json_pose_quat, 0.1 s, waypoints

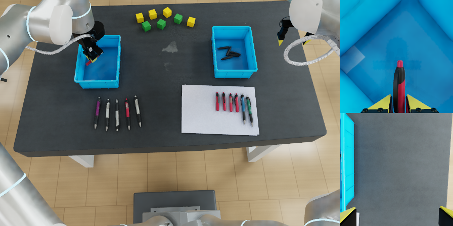R 673 -429 185, 0 0 -100, 0 -100 0, 85. L 705 350 54, -3 0 -100, -68 -73 2, 11. Camera 72 58 967, 38 -3 -92, -3 -100 1
{"right": {"position": [0.673, -0.429, 0.185], "rotation": [0.002, 1.000, 0.002, -0.001], "gripper": 0.085}, "left": {"position": [0.705, 0.350, 0.054], "rotation": [0.004, 0.931, -0.364, -0.013], "gripper": 0.011}}

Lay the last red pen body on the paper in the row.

{"right": {"rotation": [0.003, 1.000, 0.002, -0.001]}, "left": {"position": [0.701, 0.324, 0.086], "rotation": [0.000, 0.927, -0.376, -0.001], "gripper": 0.000}}
